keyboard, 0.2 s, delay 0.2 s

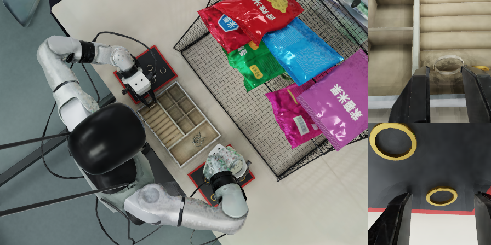R 173 1202 66, 31 93 -21, 69 -6 72, 37. L -97 1184 286, 50 57 -65, -79 0 -61, 18. Camera 1220, 0 98 19, 100 0 0

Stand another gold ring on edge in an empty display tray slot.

L> d1 s2 x5
